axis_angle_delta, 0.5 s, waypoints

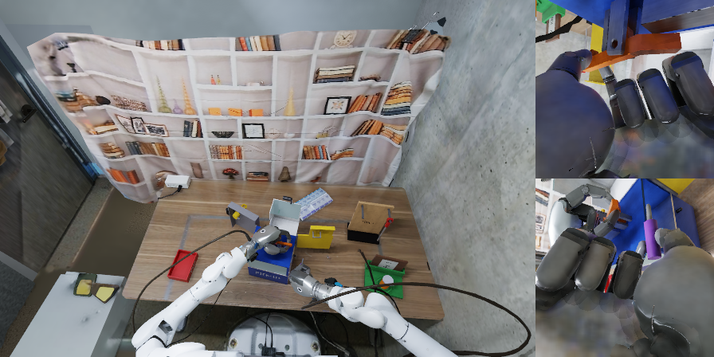R 381 -94 244, 87 -4 -49, -9 -99 -8, 13, tips -50 -145 235, -49 -167 234, -21 -135 138, -1 -137 134, 13 -143 127. L 487 -47 253, 1 -70 -72, 97 -16 16, 8, tips -58 156 213, -58 173 213, -33 154 123, -15 157 118, 1 164 112. Camera -62 9 1343, 64 3 -77, 4 -100 -1

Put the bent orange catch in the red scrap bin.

right position: 0.0 0.0 0.0; rotation: -0.14 0.63 -0.76 0.1; gripper: 0.0
left position: 0.1 0.4 3.7; rotation: -0.40 0.40 0.82 0.4; gripper: 0.0; thumb: 0.0 0.0 0.0
